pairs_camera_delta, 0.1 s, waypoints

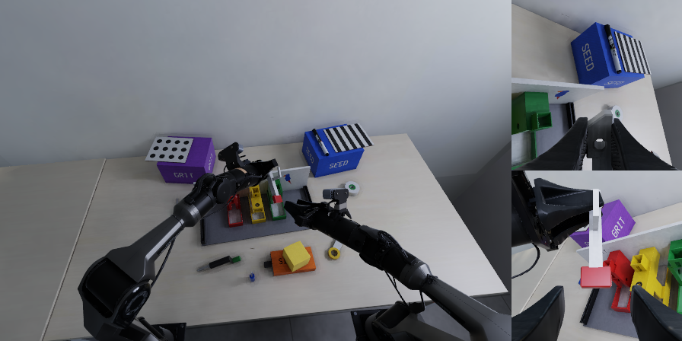R 106 92 696, -70 -33 64, 67 2 74, 51. L 27 -6 757, 56 -22 80, 71 -37 -60, 18. Camera 874, -3 -62 -79

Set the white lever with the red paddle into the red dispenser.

R: position x=+0 y=+0 z=+0 rotation rx=-0.1 ry=+0.0 rz=-0.3 grip=+1 | L: position x=+4 y=-6 z=-7 rotation rx=+0.9 ry=+0.3 rz=-0.4 grip=-18
